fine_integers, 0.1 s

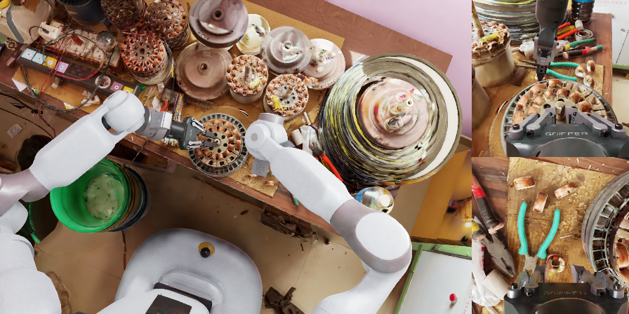R 527 -66 31, 16 1 -99, -8 100 0, 36. L 471 59 80, 14 -76 -64, -98 -17 0, 15. Camera 295 -47 1351, 12 3 -99, 33 -94 1
52725,-6573,3084,-1262,29789,111,3628,47139,5913,8048,18663,-15673,8780,1508

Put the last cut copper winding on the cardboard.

52491,-6034,8039,-2277,29217,318,3526,47165,5940,8023,18665,-15671,8780,0
